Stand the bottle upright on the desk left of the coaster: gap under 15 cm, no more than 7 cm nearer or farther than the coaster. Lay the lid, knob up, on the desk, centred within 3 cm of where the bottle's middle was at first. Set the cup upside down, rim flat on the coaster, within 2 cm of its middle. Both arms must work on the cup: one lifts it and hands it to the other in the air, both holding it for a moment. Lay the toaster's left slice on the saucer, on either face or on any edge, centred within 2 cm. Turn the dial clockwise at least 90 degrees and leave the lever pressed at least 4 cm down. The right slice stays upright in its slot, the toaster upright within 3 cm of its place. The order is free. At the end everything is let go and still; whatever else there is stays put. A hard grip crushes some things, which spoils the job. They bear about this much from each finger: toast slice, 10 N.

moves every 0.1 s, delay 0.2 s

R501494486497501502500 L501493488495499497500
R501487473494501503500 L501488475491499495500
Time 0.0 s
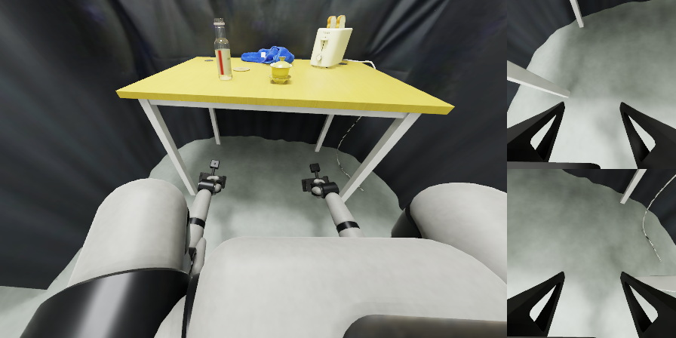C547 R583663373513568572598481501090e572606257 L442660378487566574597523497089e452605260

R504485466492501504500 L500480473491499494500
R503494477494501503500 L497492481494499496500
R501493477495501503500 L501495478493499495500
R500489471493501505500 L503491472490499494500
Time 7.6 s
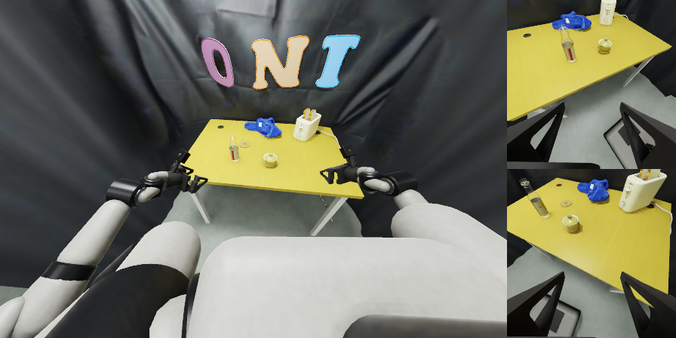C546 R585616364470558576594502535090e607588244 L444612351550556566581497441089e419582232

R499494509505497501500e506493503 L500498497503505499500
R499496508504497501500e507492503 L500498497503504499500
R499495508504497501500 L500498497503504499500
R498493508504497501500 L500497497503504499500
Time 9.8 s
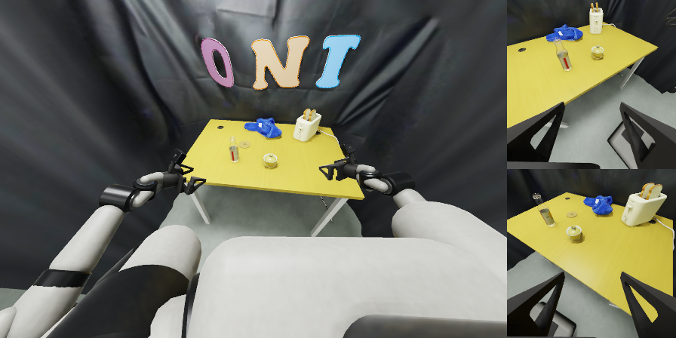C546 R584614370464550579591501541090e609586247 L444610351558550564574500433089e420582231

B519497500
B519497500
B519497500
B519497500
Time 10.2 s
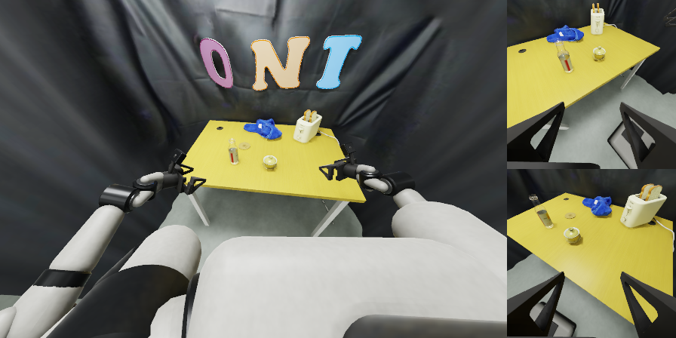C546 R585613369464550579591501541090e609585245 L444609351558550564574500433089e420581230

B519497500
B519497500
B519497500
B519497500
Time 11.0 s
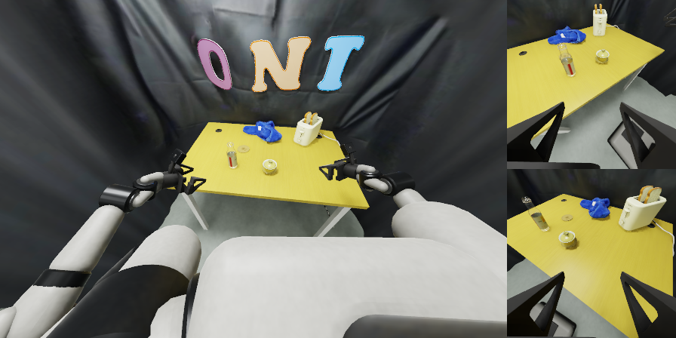C545 R582612368465550579592501540090e604584243 L441608351559550563573500432089e415580231

B519496500
B519496500
B519496500
B519497500
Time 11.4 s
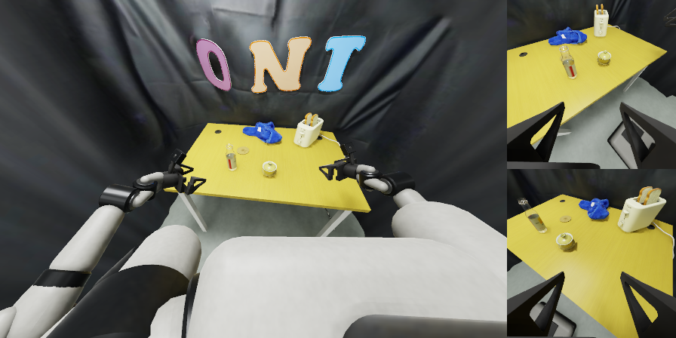C546 R586614367464550579591501541090e610586243 L446610349558550564574500433089e421582229

B519497500
B519497500
B519497500
B518497500
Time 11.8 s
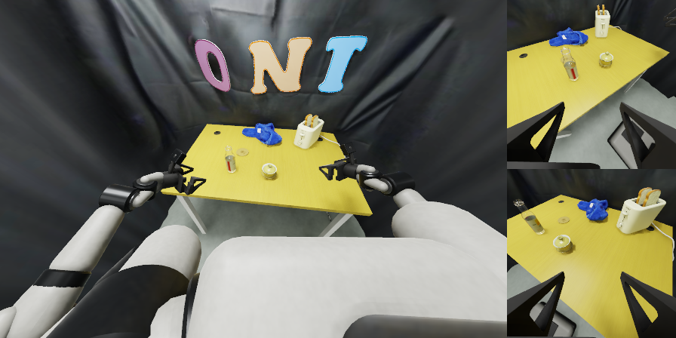C546 R585615370463550578591501542090e611587246 L445611349557550565575500434089e422583229

B518497500
B518497500
B519497500
B519497500
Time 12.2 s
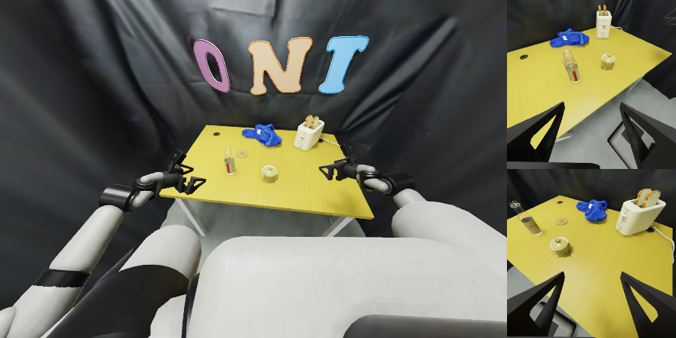C546 R585618365465550579591501541090e608591241 L444614347559550564574500432089e418586227

B519497500
B519497500
B519497500
B519497500
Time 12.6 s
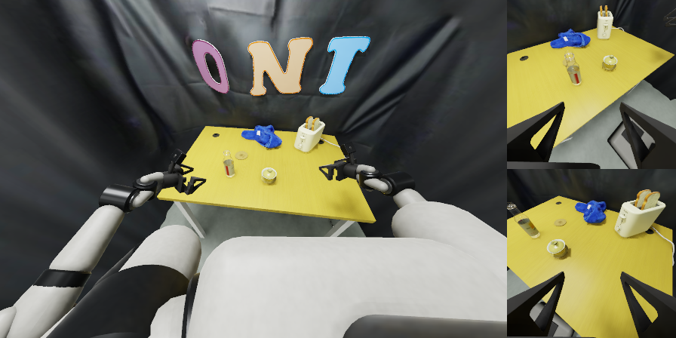C546 R588613368464550579591501541090e612585245 L447609349558550564574500433089e423581229

B519497500
B519497500
B519497500
B519497500
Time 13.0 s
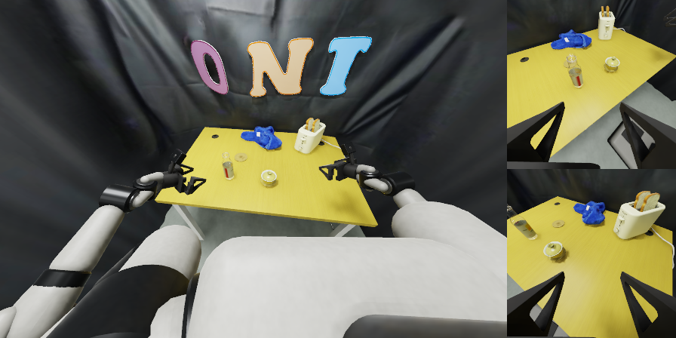C546 R584619366464550579591501541090e607591242 L443615348558550564574500433089e418587227

B519497500
B519496500
B519496500
B519496500
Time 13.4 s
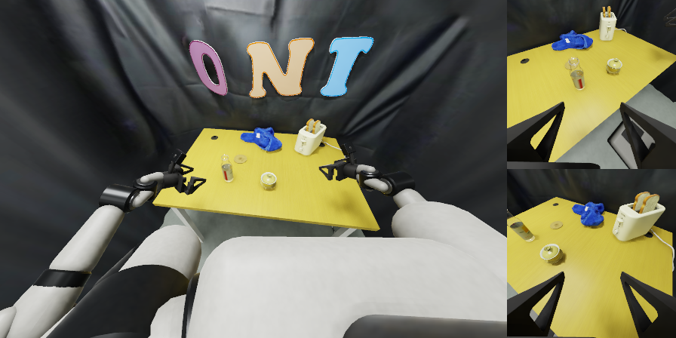C546 R585615370464550579591501542090e609587246 L444611350558550564574500433089e420583230

B519497500
B519497500
B519497500
B519497501
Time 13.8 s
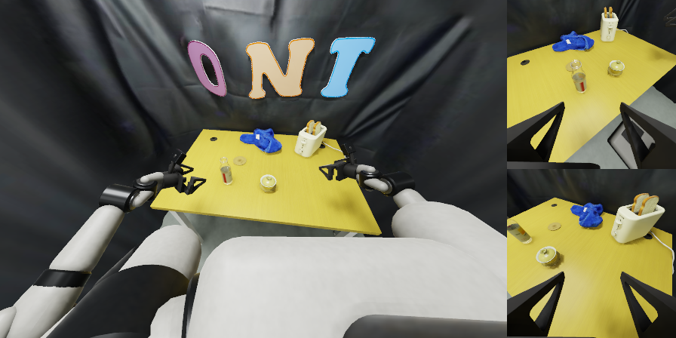C546 R588614373464550579591501541090e611586249 L447610354558550564574500433089e422582234

B519497500
B519497500
B519497500
B519497500
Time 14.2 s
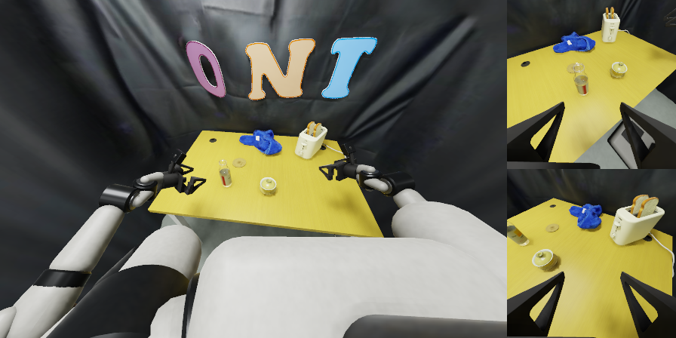C545 R583612368464550579591501541090e606585244 L442608349558550564574500433089e417580229

B519497500
B519497500
B519497500
B519497500
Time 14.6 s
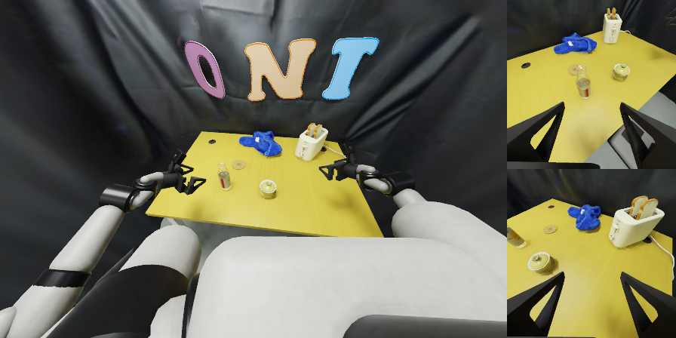C545 R587613371464550578591501542090e611586248 L446609351558550564575500433089e422581231

B519497500
B519497500
B519497500
B519497500
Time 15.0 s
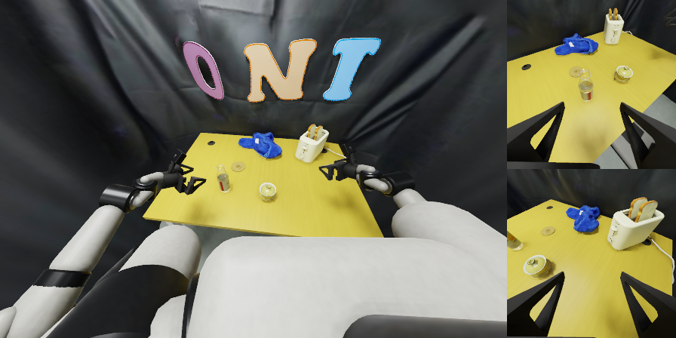C546 R584613370465550579591501541090e608585246 L444609352559550564574500432089e418581232

B519497500
B519496500
B519496500
B519496500
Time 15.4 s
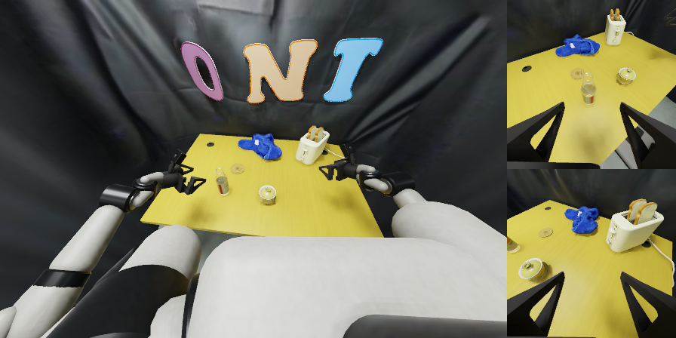C545 R586615368464550579591501541090e610588244 L445612349558550564574500433089e421583228

B519497500
B519497500
B519497500
B519497500
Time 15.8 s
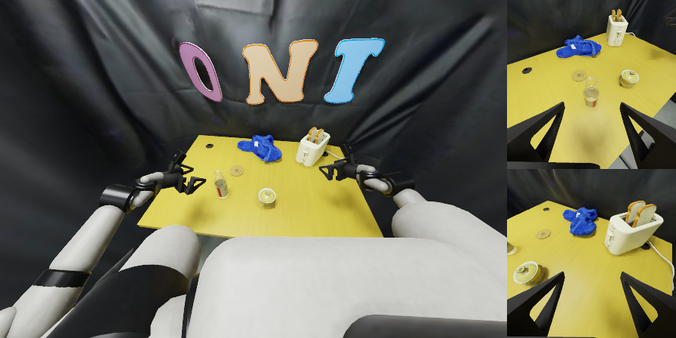C546 R585618369464550579591501541090e609590245 L444614350558550564574500433089e420586229

B519497500
B519497500
B519497500
B519497500
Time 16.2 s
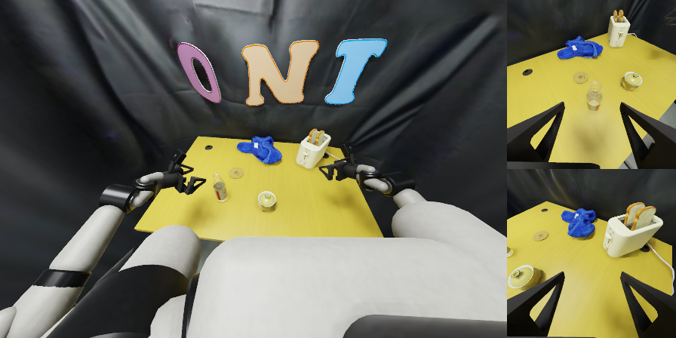C546 R584616370465550579592501540090e606588246 L443612352559550563573500432089e417584232

B514497500
B509498500
hold
hold
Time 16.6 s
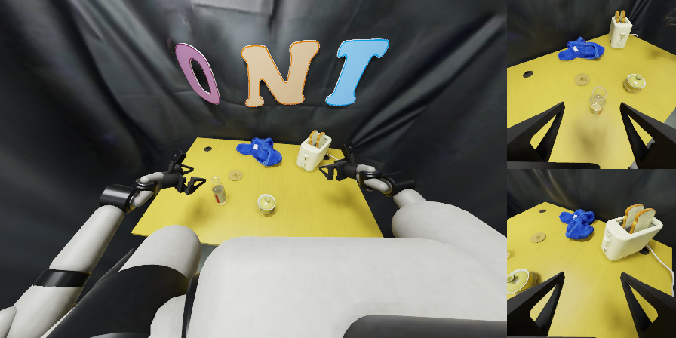C545 R588613368465550579592501540090e609585243 L447609351559550563573500432089e420581231

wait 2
L501513497501504500500
L502524495501507500500
L501531493498506500500
L501517496499503500500
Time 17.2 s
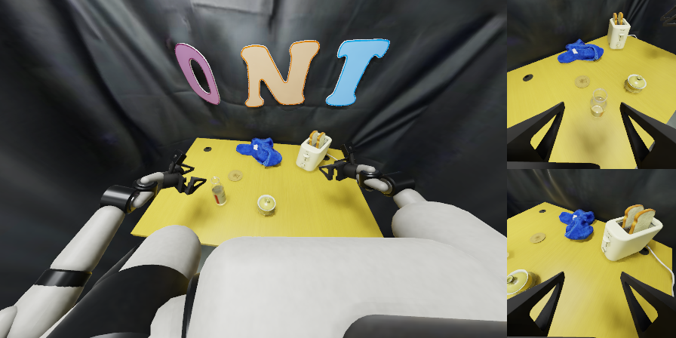C545 R588613367465550579592501540090e609585243 L447613350562549561569501428089e420580231

L501511498500503500500
L501512498500504500500
L500515497499504501500
L500510498500503501500e503504502
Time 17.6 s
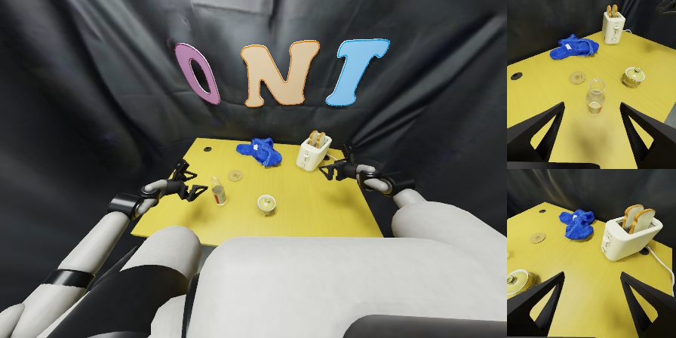C545 R588613367465550579592501540090e609585243 L447620349566549557566499425089e419580232

L501506500500503500500e504505502
L501505500
L500506500500502500500
L500506499
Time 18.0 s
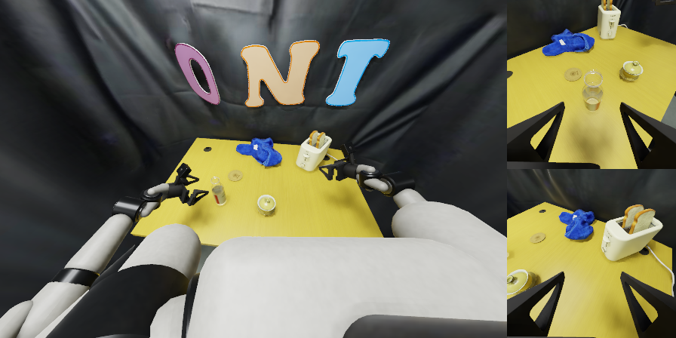C545 R588613367465550579592501540090e609585243 L448624348567550554563500422089e420581233

L500506499500502500500
L501502499
L500500500
hold
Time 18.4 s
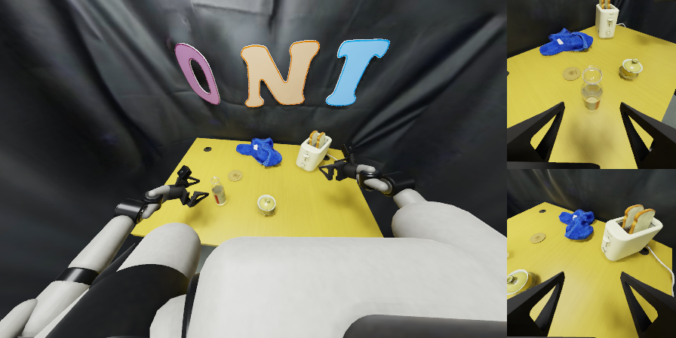C545 R588613367465550579592501540090e609585243 L448626347569550553561500421089e420581233

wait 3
L511504509
L520507517
L521505519
L508498515
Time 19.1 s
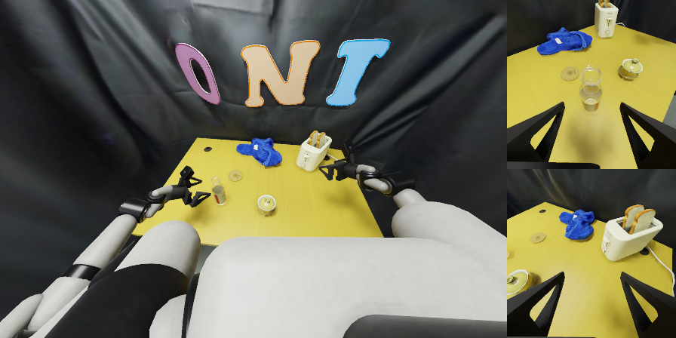C545 R587613367465550579592501540090e609585243 L453630349570550551560498420089e419582236

L506498513
L508504510
L509504509
L505501510
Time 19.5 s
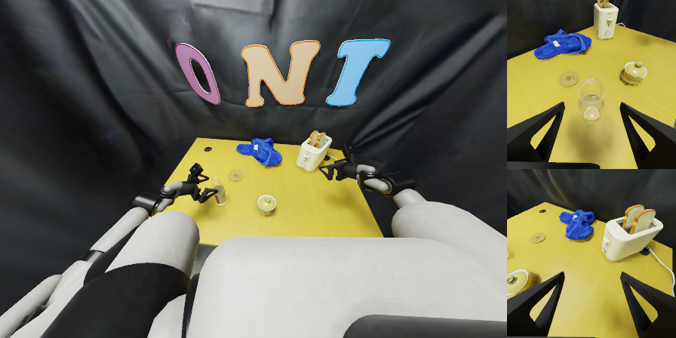C545 R588613367465550579592501540090e609585243 L458630354570550551559500419089e419582242

L505501508
L504502507
L504503506
L504502506
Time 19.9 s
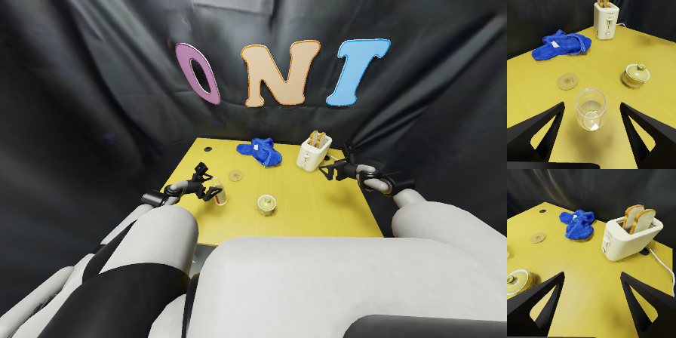C545 R588613367465550579592501540090e609585243 L460631357570550551559500419089e420582244

L504501506
L502501504
L500501502
hold
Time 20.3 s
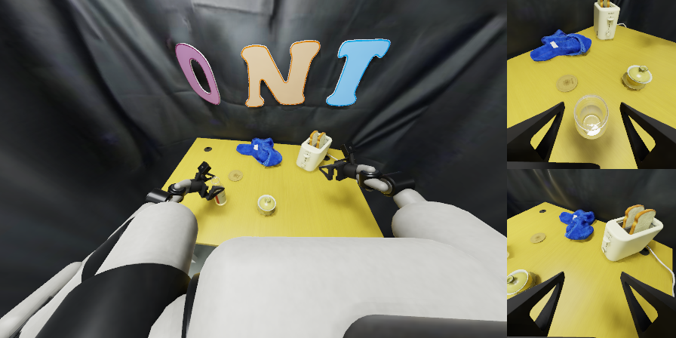C545 R588613367465550579592501540090e609585243 L463631359570550552559500419089e421583246

hold
hold
hold
hold
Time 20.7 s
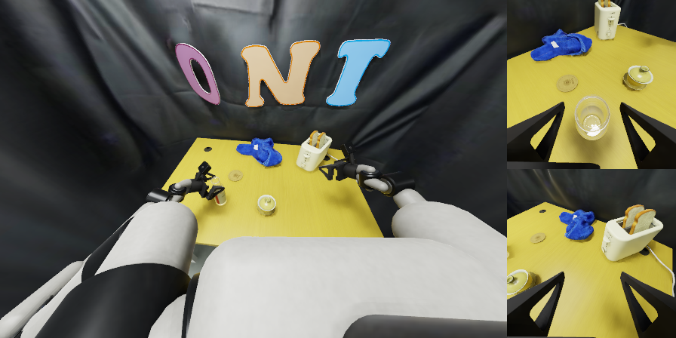C545 R588613367465550579592501540090e609585243 L462632359569550552560500420089e421583247

hold
hold
L500499500500500500460
L500499500500500500460
L500499500500500500460
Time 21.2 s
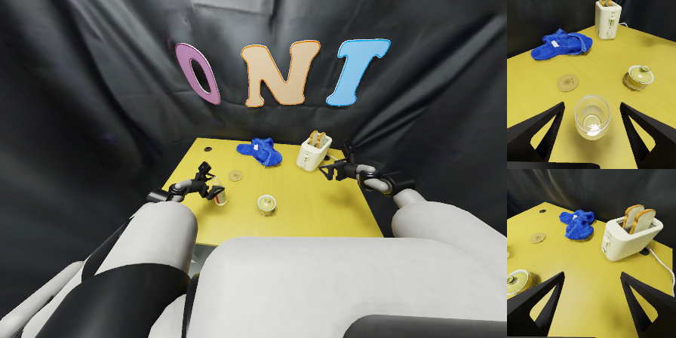C545 R588613367465550579592501540090e609585243 L462632359569550552560500420075e421584247

L500499500500500500460
L500498500500500500460
L500498500500500500460
L500498500500500500460
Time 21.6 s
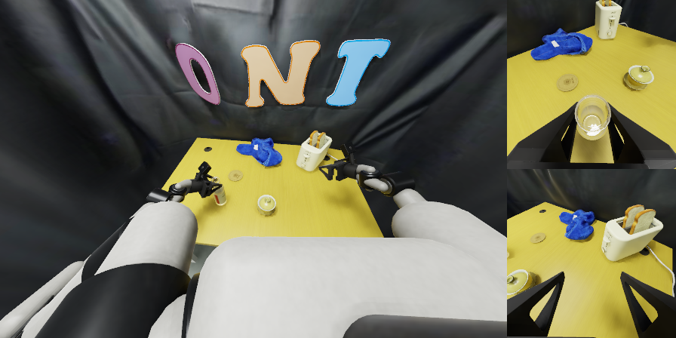C545 R588613367465550579592501540090e609585243 L462632359569550552560500420042e421584247

L496483507500499500490
L492467514
L488469526502497500490
L487478533503496501490
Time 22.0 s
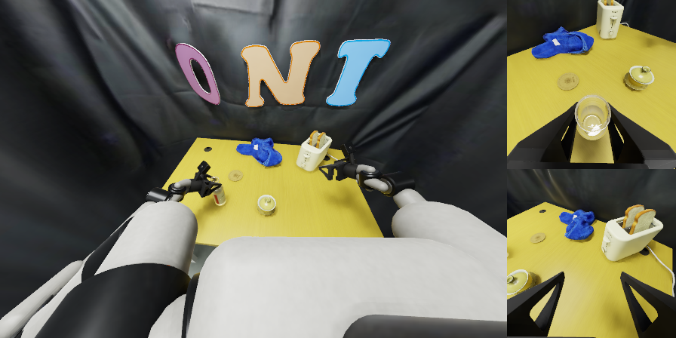C545 R588613367465550579592501540090e609585243 L460629361568551553563498422042e421583249

L484491532501494500490
L483495533500493500490
L484496534500493499490
L484490536502494500490
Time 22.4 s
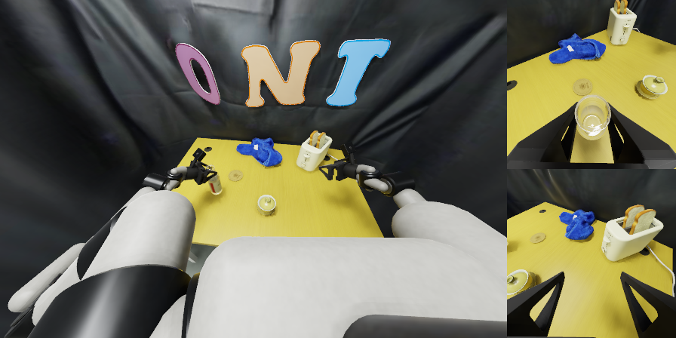C545 R588613367465550579592501540090e609585243 L454625373563551558568499427042e421582257

L484489536503494500490
L485492536502494500490
L486494534501494499490
L487491535502494499490
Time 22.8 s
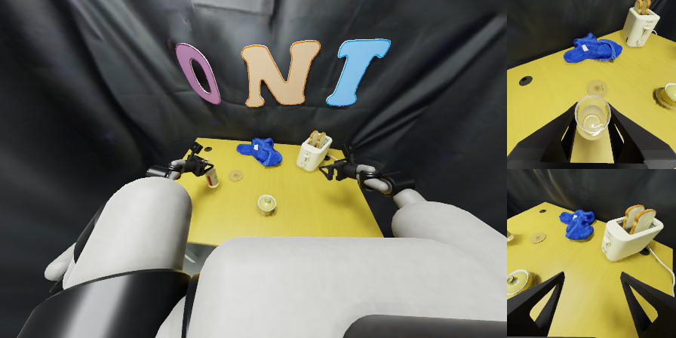C545 R588613367465550579592501540090e609585243 L447625386557551564575500434042e425582267

L486490536502494500490
L487490535502495500490
L489493533502496499490
L492495530503497499490
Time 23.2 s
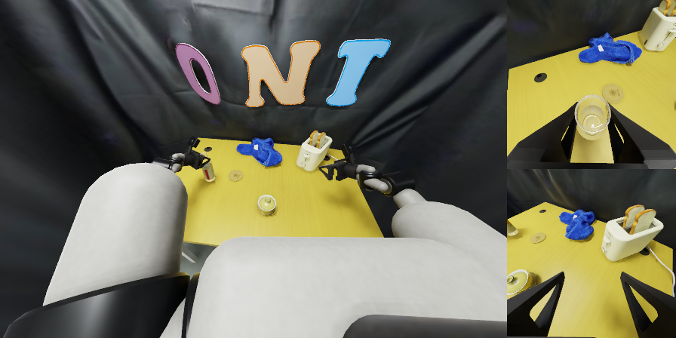C545 R588613367465550579592501540090e609585243 L440626399550552569581500442042e431580279

L496497525502498499490
L499497519502499499490
L500498513
L500499509
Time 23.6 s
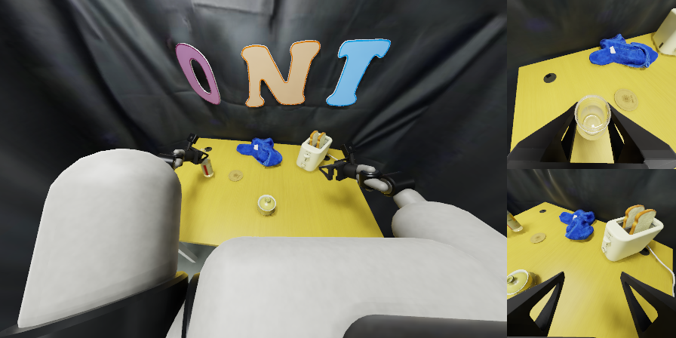C545 R588613367465550579592501540090e609585243 L436628408546552572584499446042e437576289

L501502506
L502501505
L502499505
L502498506
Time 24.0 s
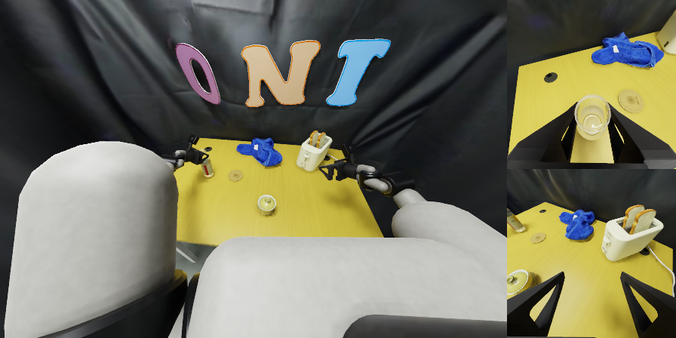C545 R588613367465550579592501540090e609585243 L435631410546552572584500446042e442572295

L502498506
L505500504e509498508
L507499503
L504499501
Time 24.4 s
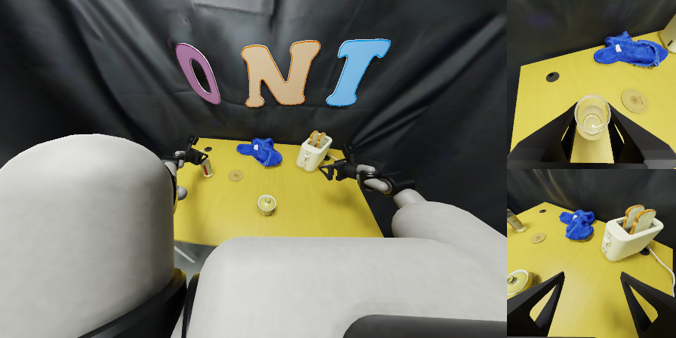C545 R588613367465550579592501540090e609585243 L434632411545551573585500447042e446569300

hold
hold
L496500500
L495500500
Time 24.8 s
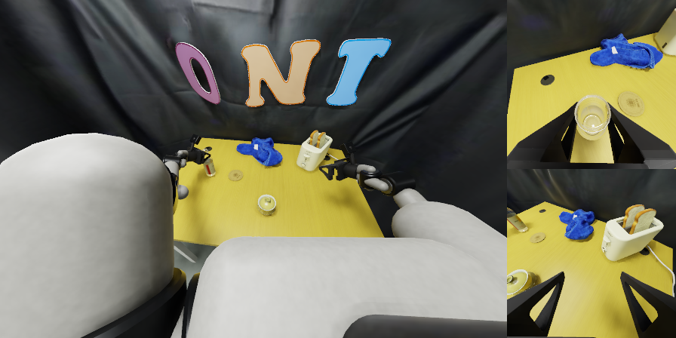C545 R588612367465550579592501540090e609585243 L437631412548550572584499445042e447569300

hold
L504501500
L503501501
L501501500
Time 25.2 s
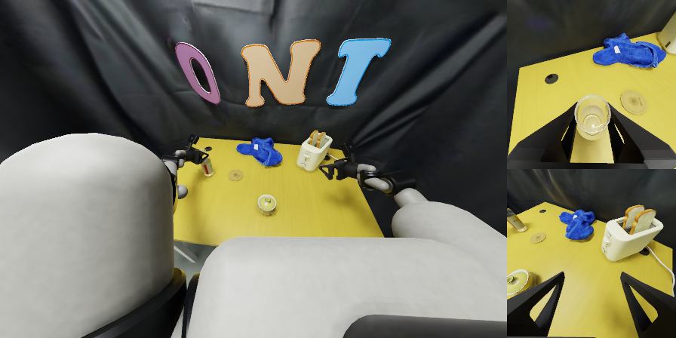C545 R588612367465550579592501540090e610585243 L435631411547550573584500446042e447569300

hold
hold
hold
L498500500
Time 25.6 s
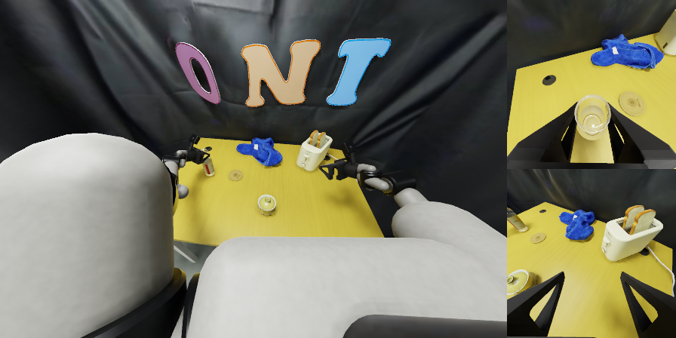C545 R588612367465550579592501540090e610585243 L437631412548550572584500445042e447569300

L498501500
L498501500
L498501500
hold
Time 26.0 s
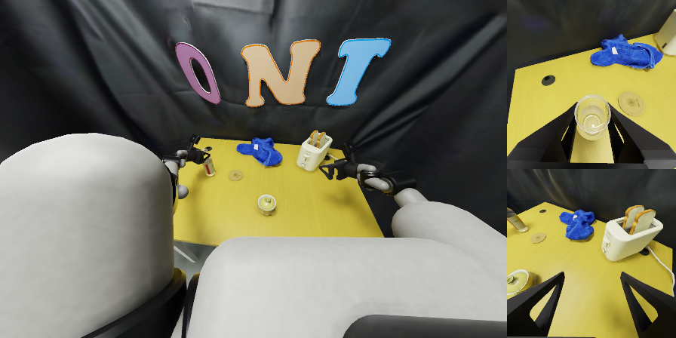C545 R588612367465550579592501540090e610585243 L437631412548550572584500445042e447569300

hold
L499501500500499500523
L499501500500499500523
L500502500500500500521
L500501500500500500505
L504502500
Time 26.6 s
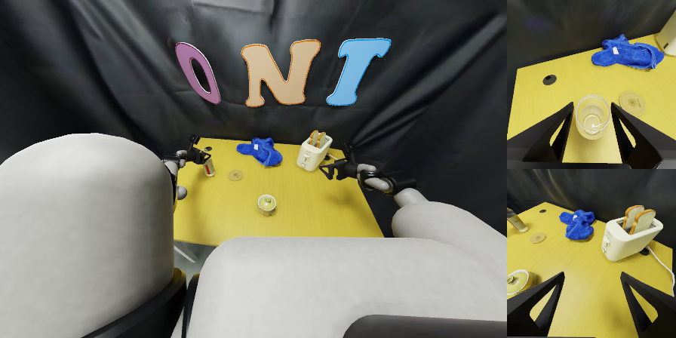C545 R588612367465550579592501540090e610585243 L435631412546550573584501446063e446569300

L505502500
hold
L494495495501500501500
L492499488500500500500
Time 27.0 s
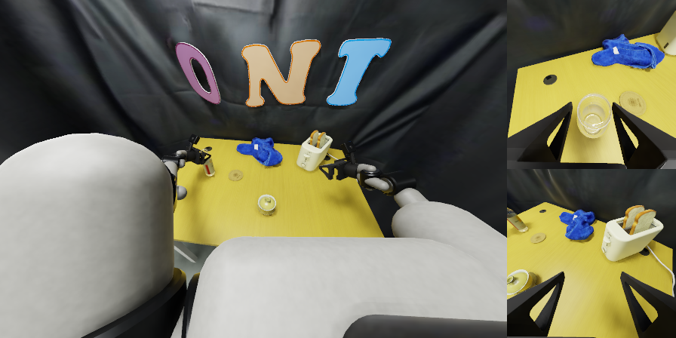C545 R588612367465550579592501540090e610585243 L436631411547550573584500446064e444569299

L476499475
L472503472498497501500
L481508464496500502500
L486507460496501503500
